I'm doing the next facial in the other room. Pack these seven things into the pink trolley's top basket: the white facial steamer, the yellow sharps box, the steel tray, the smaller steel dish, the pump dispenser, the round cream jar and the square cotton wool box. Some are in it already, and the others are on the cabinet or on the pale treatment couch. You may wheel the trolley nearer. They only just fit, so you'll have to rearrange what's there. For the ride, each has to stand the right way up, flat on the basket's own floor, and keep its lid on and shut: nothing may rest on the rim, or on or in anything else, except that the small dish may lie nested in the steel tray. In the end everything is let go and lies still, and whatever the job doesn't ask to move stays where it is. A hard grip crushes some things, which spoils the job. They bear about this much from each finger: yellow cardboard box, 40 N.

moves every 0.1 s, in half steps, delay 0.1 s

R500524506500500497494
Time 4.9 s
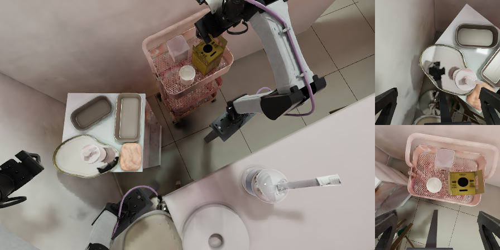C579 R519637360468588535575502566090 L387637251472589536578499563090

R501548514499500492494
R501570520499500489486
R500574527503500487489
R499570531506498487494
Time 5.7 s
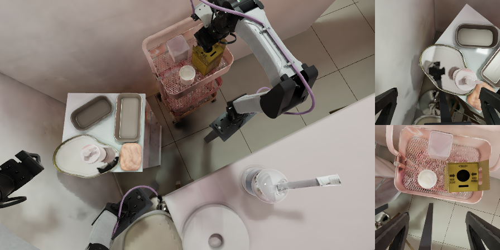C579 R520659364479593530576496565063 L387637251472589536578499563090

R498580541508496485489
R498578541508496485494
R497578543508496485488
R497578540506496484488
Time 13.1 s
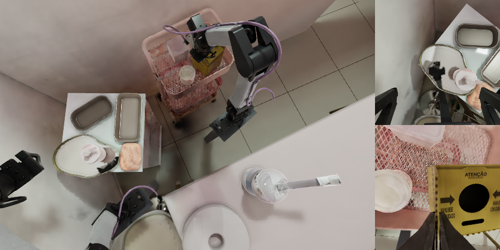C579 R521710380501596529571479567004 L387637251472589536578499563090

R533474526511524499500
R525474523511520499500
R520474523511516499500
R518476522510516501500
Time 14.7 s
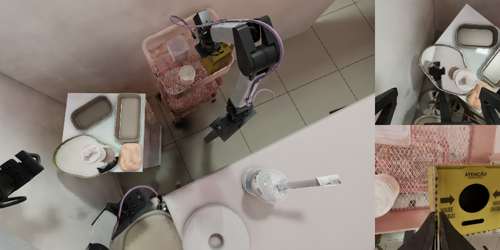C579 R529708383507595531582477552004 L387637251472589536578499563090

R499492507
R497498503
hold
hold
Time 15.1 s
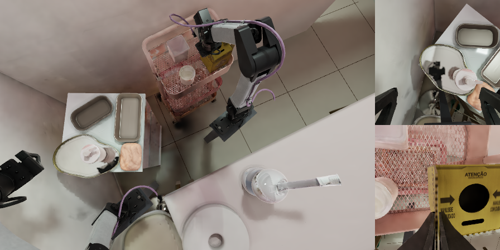C579 R529706384507594533583476551004 L387637251472589536578499563090

hold
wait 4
R504506498496500502500
R510510498495502503500
R515514498493502505500
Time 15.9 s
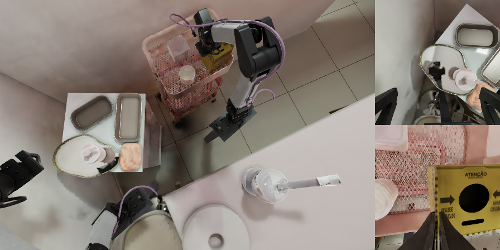C579 R529706385507594534583476550004 L387637251472589536578499563090

R514518496492502506500
R505518494492500506500
R504522493493498505500
R505526491492498503500
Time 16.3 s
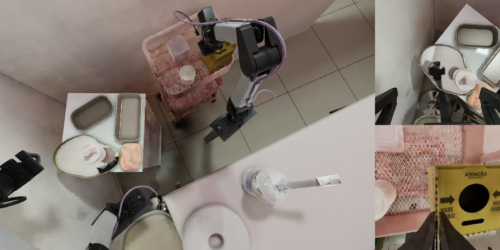C579 R531706386506594533585478548004 L387637251472589536578499563090

R504530490492498503500
R502536489492496501500
R502534486492496501500
R502532486490496499500
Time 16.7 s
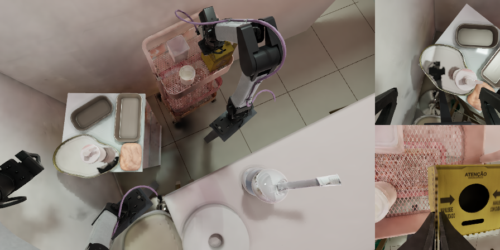C579 R532707386505594533586479547004 L387637251472589536578499563090

R502528486490496499500
R502528486490496499500
R502526486492496501500
R502526486492496501500
R502522486493496499500
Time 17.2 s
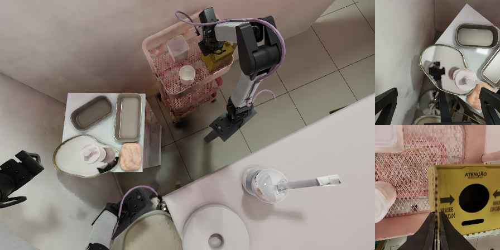C579 R532708386505594533586480547004 L387637251472589536578499563090

R499516489493496499500
R497506495
R498506496
R498506496
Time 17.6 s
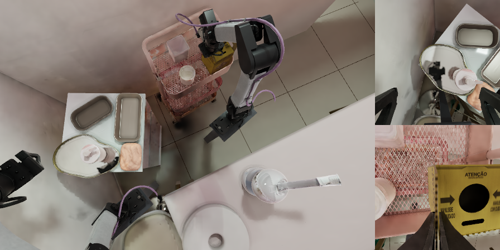C579 R532710385505595531585480549004 L387637251472589536578499563090

R498504496
R500504497
R500504497
R500504497
R500504497
R500504497
R500504497
R500504497
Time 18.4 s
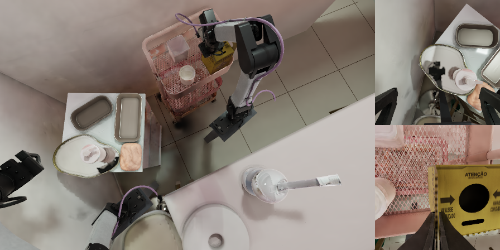C579 R532710385505595531585480549004 L387637251472589536578499563090

R500504494499500501520
R500504494499500501520
R500502497500500500513
R500492500
R501492501
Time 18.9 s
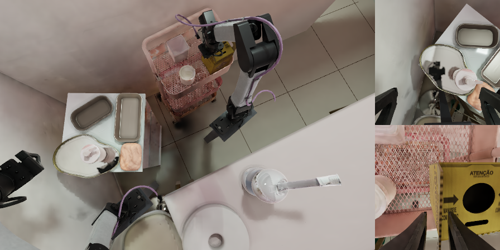C579 R532712384505596528585481550023 L387637251472589536578499563090

R501492501
R500470497
R495446493
R495422485
R495410482
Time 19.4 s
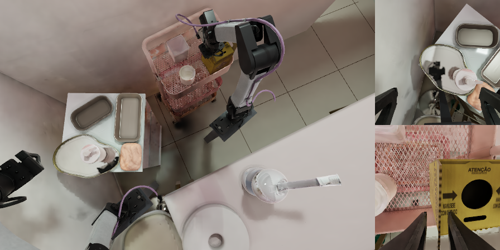C579 R533709383505596529585481550023 L387637251472589536578499563090

R495432488
R497458492
R501484493
R501490496
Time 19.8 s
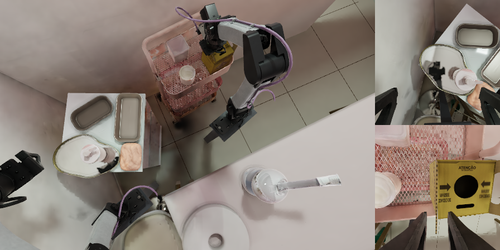C579 R532700381504595530584481550023 L387637251472589536578499563090

R499488501
R497486503
R498486506
R499488507
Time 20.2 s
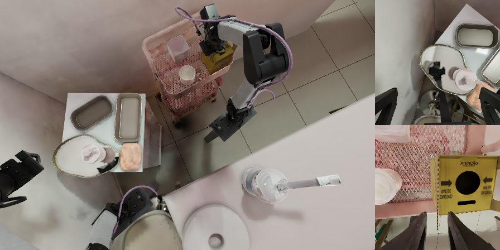C579 R532700380504596528585481550023 L387637251472589536578499563090

R500492506
R500494503
R500496503
R500496503
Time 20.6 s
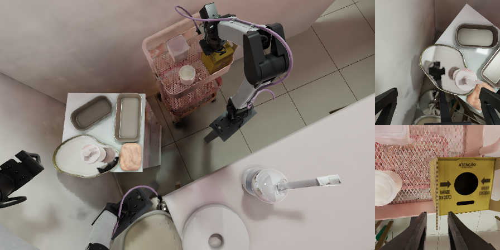C579 R532699381505596529585481549023 L387637251472589536578499563090

hold
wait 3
R478512504507498501500
R456524507514496502500
R434538511521496503495
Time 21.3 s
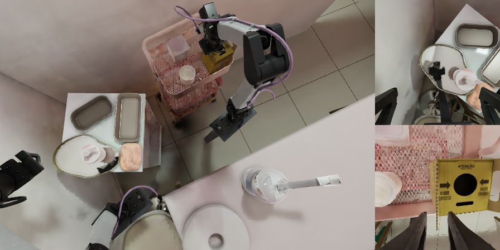C579 R530699382504595532585480549023 L387637251472589536578499563090

R430554510523498501495
R431560514523500501495
R433562518524502503493
R432560520527502503495
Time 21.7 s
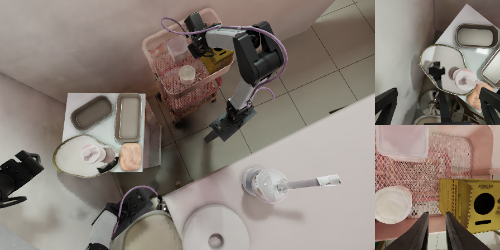C579 R518704382501591542582475552017 L387637251472589536578499563090

R429558523530502502500
R426558523531500504495
R429556523531502504495
R432554522531502504500
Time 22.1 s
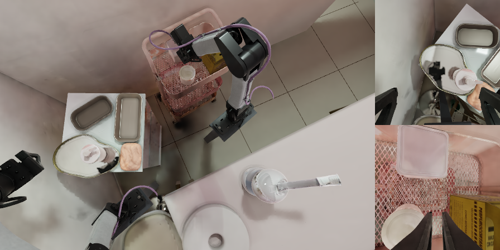C579 R505712384499585553580469551009 L387637251472589536578499563090

R431552524533502505500
R429548525533502505500
R428538530533502508500
R446526527527502508500
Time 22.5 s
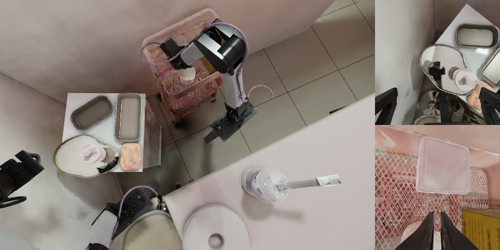C579 R494720386497577563579463549007 L387637251472589536578499563090

R469530523522504506495
R485538516516504503495
R492546512511504502500
R496546507507504501500
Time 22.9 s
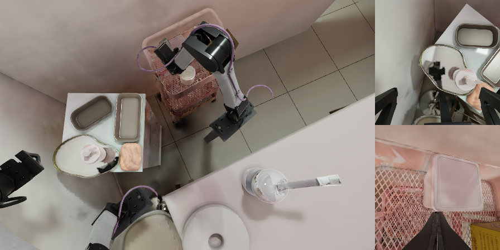C579 R487724388495571570580460546000 L387637251472589536578499563090

R495538506507502501500
R495532506506502502500
R497532503506502502500
R499534501
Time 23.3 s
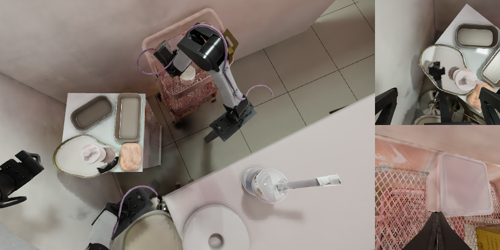C579 R486728389494569572580460545000 L387637251472589536578499563090

R500536500
R500534500
R504528498
R507524498
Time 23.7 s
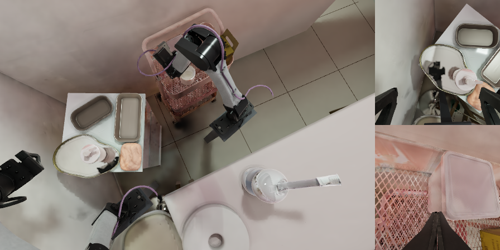C579 R485730390494569572580460545000 L387637251472589536578499563090

R507522498
R508522497
R508524497
R508524497
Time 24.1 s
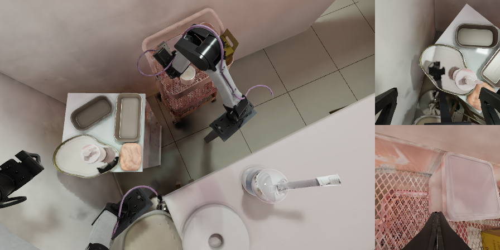C579 R484730390494568573580460544000 L387637251472589536578499563090

R508520497
R504510498
hold
hold
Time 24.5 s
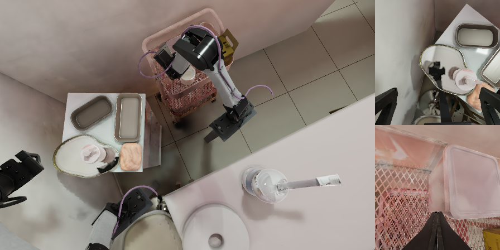C579 R485733390495568573580460544000 L387637251472589536578499563090

R504502498
R504504498
R504504498
R500522506
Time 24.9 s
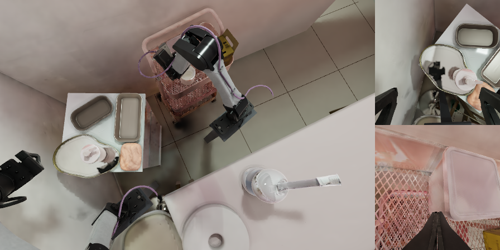C579 R485733390494568573581460543000 L387637251472589536578499563090

R497542516
R492554525500498497500
R485550532
R484534534
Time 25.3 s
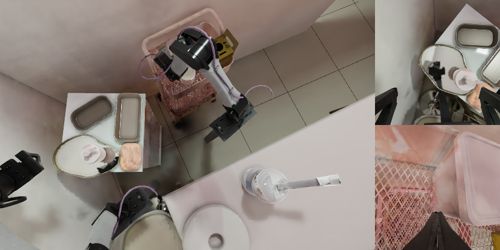C579 R485740390496569573580459544000 L387637251472589536578499563090

R485524535
R486520531
R489522528
R497518524
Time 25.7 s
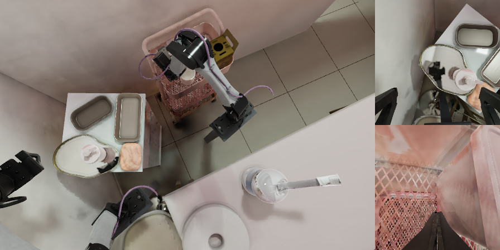C579 R483746394496568574580458543000 L387637251472589536578499563090

R504514522
R516506525500502497500
R523502528500508494500
R530498532499514489500
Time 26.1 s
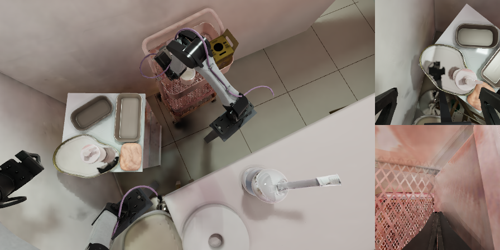C579 R484748397497567574581458542000 L387637251472589536578499563090

R542500532498520485500
R554502529497524482500
R562506526497528482500
R568508523496530483500
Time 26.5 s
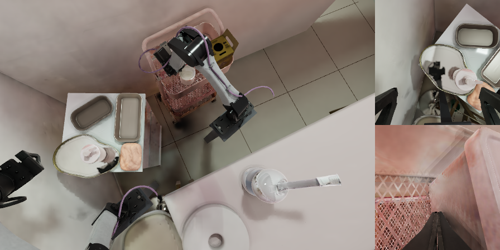C579 R487747402505566575582454535000 L387637251472589536578499563090

R568506523498530485500
R568504523499530489500
R567504524499532492500
R565504526501530493500
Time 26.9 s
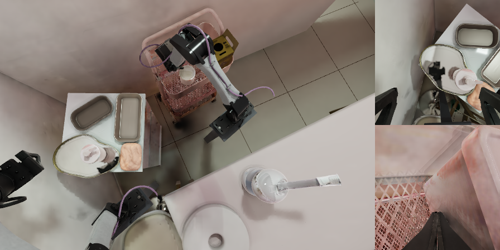C579 R494747406518566573584451524000 L387637251472589536578499563090

R564504525502530494500
R562502523504528496500
R559502521503526497500
R556500521504524498500
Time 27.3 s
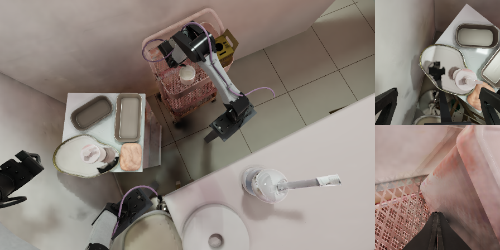C579 R501747410527564572586450511000 L387637251472589536578499563090

R555500522504522498500
R555500522505522497500
R554500524505520497500
R551500521507520498500
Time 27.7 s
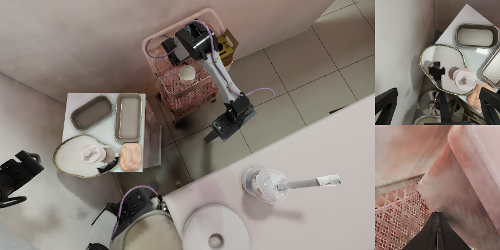C579 R508747414534562571587451501000 L387637251472589536578499563090

R545498519507518498500
R538498518506516500500
R528496514504510498500
R526496515504510498500
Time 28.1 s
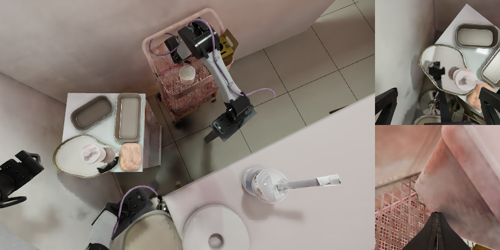C579 R513748416538560570587452494000 L387637251472589536578499563090

R526496515504510498500
R528496517504510498500
R531496517504512498500
R528496514504510498500
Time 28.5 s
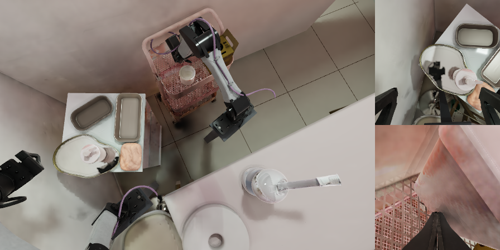C579 R515748417540560570587452491000 L387637251472589536578499563090

R522496511504508498500
R517498507503506497500
R515498508501506499500
R514498505
